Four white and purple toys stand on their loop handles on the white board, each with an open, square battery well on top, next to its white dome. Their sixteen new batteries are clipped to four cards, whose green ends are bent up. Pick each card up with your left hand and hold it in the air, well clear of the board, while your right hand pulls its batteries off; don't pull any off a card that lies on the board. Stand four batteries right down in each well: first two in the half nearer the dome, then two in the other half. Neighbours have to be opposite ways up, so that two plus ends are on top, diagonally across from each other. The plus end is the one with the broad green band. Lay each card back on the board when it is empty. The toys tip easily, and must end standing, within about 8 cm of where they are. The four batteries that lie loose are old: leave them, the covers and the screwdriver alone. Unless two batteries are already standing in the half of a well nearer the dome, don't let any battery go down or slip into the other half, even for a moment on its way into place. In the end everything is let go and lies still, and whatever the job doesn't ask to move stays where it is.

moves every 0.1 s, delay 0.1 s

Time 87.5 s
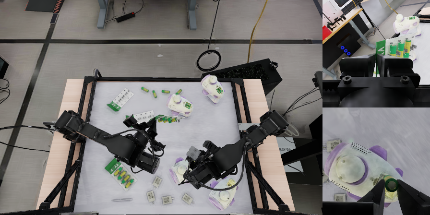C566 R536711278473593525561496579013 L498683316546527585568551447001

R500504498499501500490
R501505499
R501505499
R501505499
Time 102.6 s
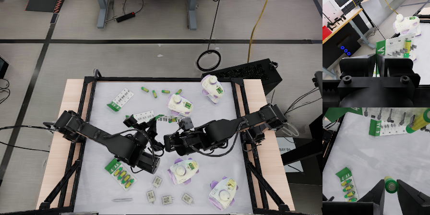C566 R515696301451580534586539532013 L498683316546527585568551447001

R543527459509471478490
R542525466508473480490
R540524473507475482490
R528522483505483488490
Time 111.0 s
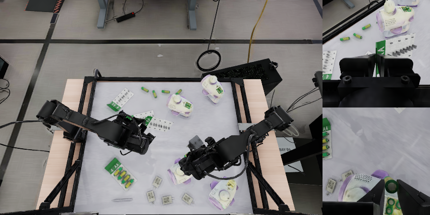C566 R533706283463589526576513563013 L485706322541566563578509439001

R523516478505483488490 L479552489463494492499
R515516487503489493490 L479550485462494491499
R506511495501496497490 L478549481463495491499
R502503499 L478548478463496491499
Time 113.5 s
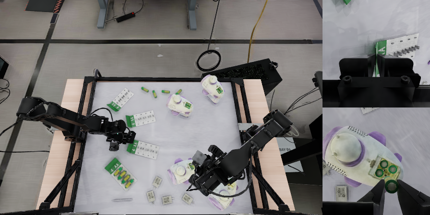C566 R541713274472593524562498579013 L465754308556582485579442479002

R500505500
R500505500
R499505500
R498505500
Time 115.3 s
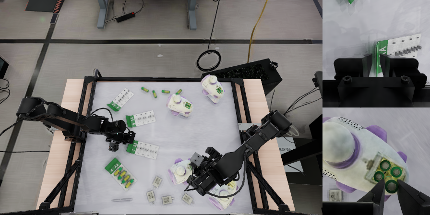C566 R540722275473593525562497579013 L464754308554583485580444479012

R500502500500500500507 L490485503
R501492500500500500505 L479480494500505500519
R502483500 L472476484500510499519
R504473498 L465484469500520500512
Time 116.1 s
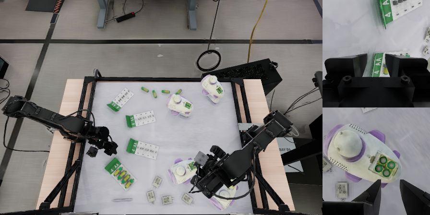C566 R542709273472593525561497579020 L444746292546582467567443452031

R501497500 L492513482500509499500
L499507492500503499500
L500502497
hold
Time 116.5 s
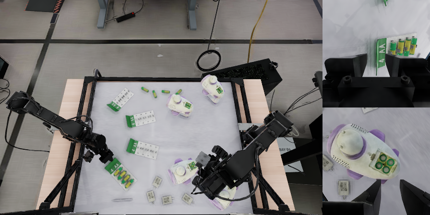C566 R543708272472593525562497579020 L440749286542582461560443444031

hold
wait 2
L502505498
L505509495
L507511494500500500490
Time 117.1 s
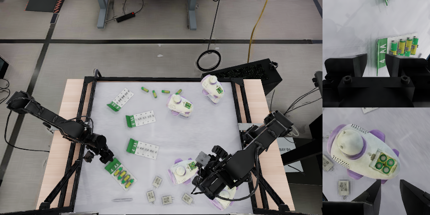C566 R543708273472593525562497579020 L440750285542582461560443444031

L507510494500500500490
L504508496500500500489
L503506497500500500494
L501503499500500500479
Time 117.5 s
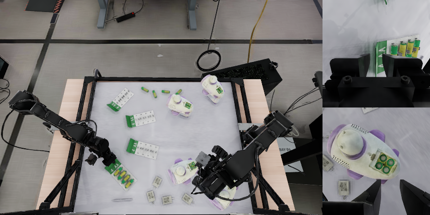C566 R543708273472593525562497579020 L443754283542582461560443444019

L500501500500500500482
L500501500500500501492
hold
hold
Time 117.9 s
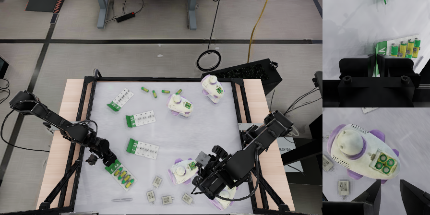C566 R543708273472593525562497579020 L444754283542582461560442444002

hold
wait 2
R496496502500503502500 L499490500
R493493504500506504500 L499480500
R488493507500511508500 L511466505507499498498
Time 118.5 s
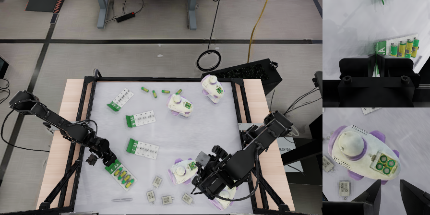C566 R542707273471592525563498578020 L443752283541582461560443444002

R485496509500514511500 L522458511514498496499
R481498512499517513500 L533452519524497495499
R480499515499519514500 L537453525530497495499
R480498516498519516500 L540451527533498495499
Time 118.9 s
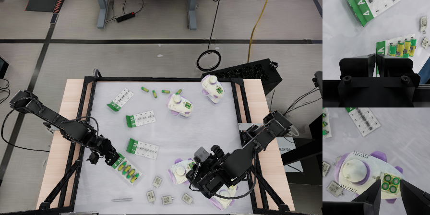C566 R536705277463587532577509563020 L452737288545588483560456433001

R481498517498519516500 L540452529535499495499
R483499517498518516500 L539450526536500496499
R484498518497518517500 L538449524537500497499
R485497519497518518500 L538447521537501498499
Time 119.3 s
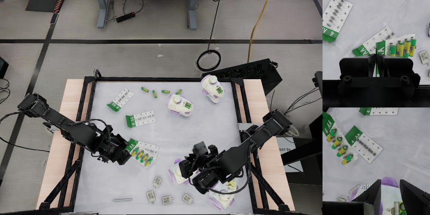C566 R530705284454578541586529542020 L468718299550583526558490419001

R486497520497518517500 L537447518537502498499
R488497521497517517500 L537447513537502499499
R490497521497515516500 L536447509537501500499
R493497520497512514500 L535452504535501501499
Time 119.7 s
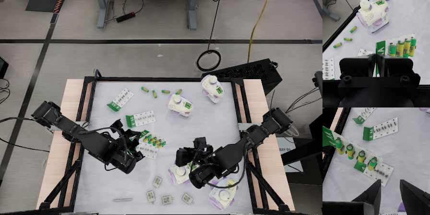C566 R525704291448569550585548522020 L482700305553562558555526421001

R495497519498510511500 L534456501533501501499
R497497517499507507500 L529469498525501500499
R499497514499505504500 L524479498518500500499
R500498507499502502500 L513490498508500500499
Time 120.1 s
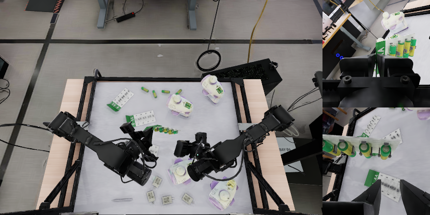C566 R523703298444562556578562508020 L497683306554530579553561441001

R500500502 L505496500
L500498500
L500498500
hold
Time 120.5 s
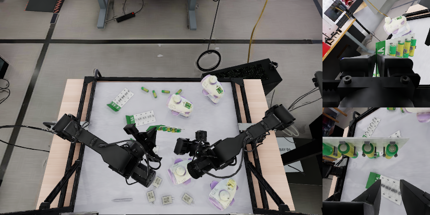C566 R523703300444561556577563507020 L499682305554527580553564444001

hold
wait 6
R498502506
R496503513499500501500
R496502518498500501500
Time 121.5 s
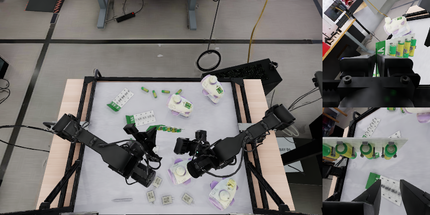C566 R523703301444561556577564507020 L499682305554526580553563443001

R498500518498499501500
R499498515
R500499512
R501499509
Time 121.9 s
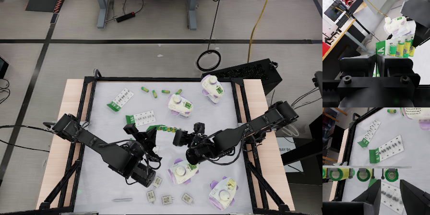C566 R522703308443562555576564507020 L499682305554526580553563443001

R501499507
R500499504500500500481
R500499501499500500480
R500500500499500500489
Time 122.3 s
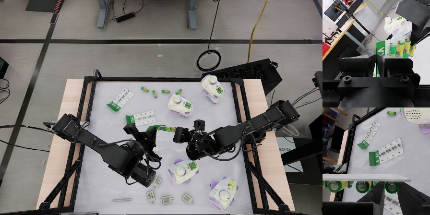C566 R523703310443562555576565506013 L499682306554526580553563443001

R500500499500500500489
R500500500500500500489
R500500498
R500501495
R505502485500498499490
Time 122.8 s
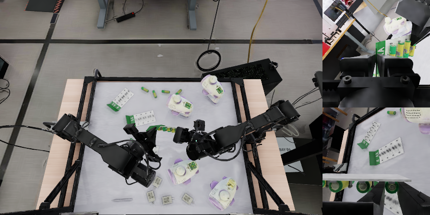C566 R522703310443562554576565506013 L499682305554527580553563443001

R510504477501496498490
R523504462503486492490
R534504452505477486490
R543503447507469482490
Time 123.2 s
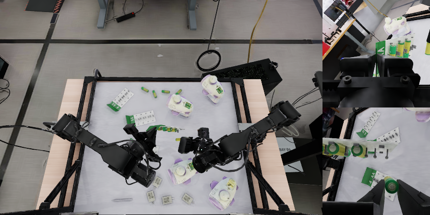C566 R528704298441565548579559518013 L499682305554526580553563443001

R546502448508466481490
R549502453509464481490
R551502458510464482490
R551502464510464483490
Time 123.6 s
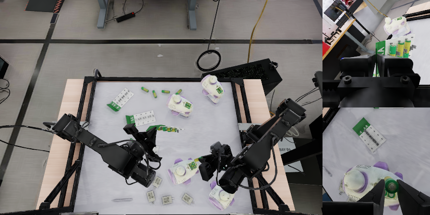C566 R544705280441575530575537555013 L499682305554526580553563443001

R552501468511464484490
R551501474511464484490
R550502478511464485490
R541504481510466487490
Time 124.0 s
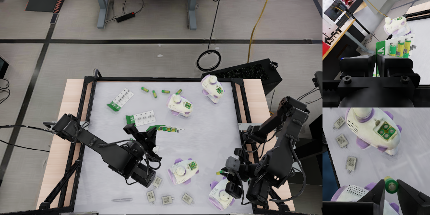C566 R566705265452587512538509592013 L499682305554526580553563443001

R534506483510467488490
R514508486506477492490
R497510488503486495490
R493506493501495498490
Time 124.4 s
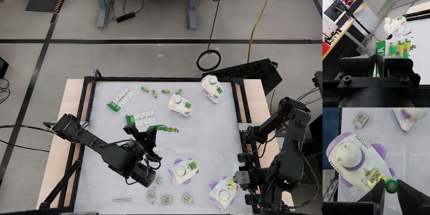C566 R575708258462592504500495600013 L499682305554526580553563443001

R498502497
hold
hold
hold
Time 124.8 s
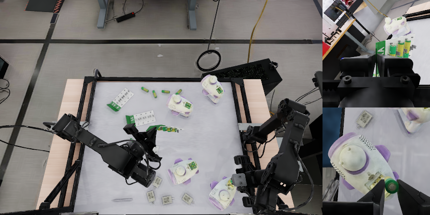C566 R574709257463593504497495600013 L499682305554526580553563443001

R500501499
R500503498
R500503498
R500503497499500500490
R501503497
R501504497
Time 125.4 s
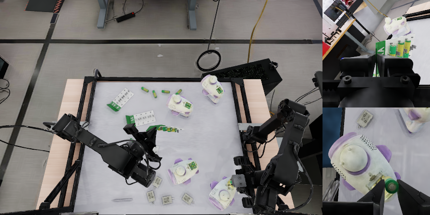C566 R574710256463593504497495600013 L499682305554526580553563443001

R501504497499500499490
R500504498
R500504498
R501504498499500500490
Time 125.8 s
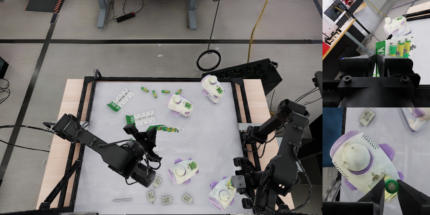C566 R574711255464593503497496600013 L499682305554526580553563443001

R500505498
R500504499
R500504499
R501504499
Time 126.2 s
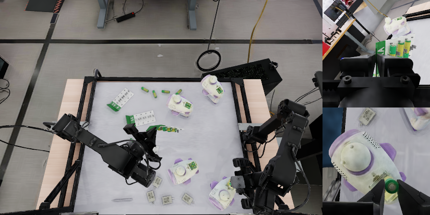C566 R574713255464593502497497600013 L499682305554526580553563443001

R501504499
R500504499
R500505500
R500504500
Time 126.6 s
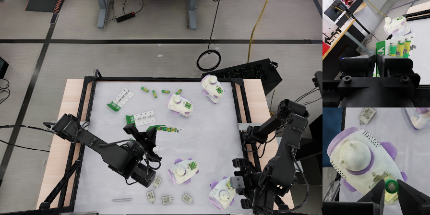C566 R574715255464593502497497600013 L499682305554526580553563443001

R501504500
R501504499
R501504500
R500504500
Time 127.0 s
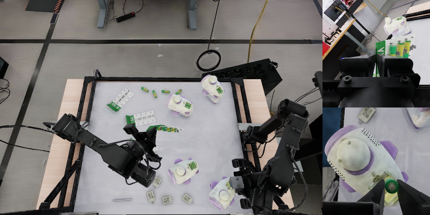C566 R574716255464593502497497600013 L499682305554526580553563443001

R500505500
R500504500
R500502500
hold
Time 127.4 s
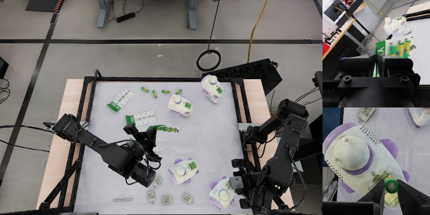C566 R574718255464593502497497600013 L499682305554526580553563443001

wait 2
R501506499
R501512499
R501511499
R500507499
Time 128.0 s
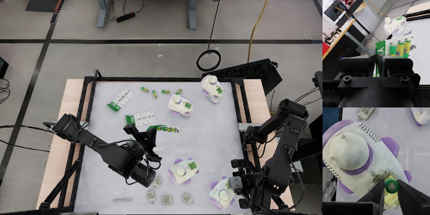C566 R575721255464593502497497600013 L499682305554526580553563443001

R500504500499500500514
R500502500499500500507
R500501500500500500505
hold
